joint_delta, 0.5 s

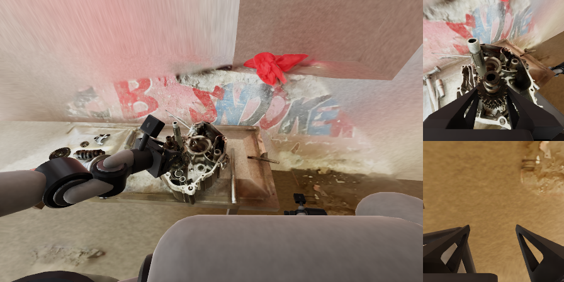R joints 35 21 14 -109 5 56 -2, 290 -358 -269, 24 -20 -95, -14 -98 17, 89. L joints -92 93 -121 -128 61 -10 -4, 357 179 169, 68 -52 -51, -61 -79 -1, 47. Torso joints 291. Base. Camera 65 60 516, 69 0 -72, 0 -100 0

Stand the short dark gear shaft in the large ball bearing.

L542486503516491475517456 B500500500
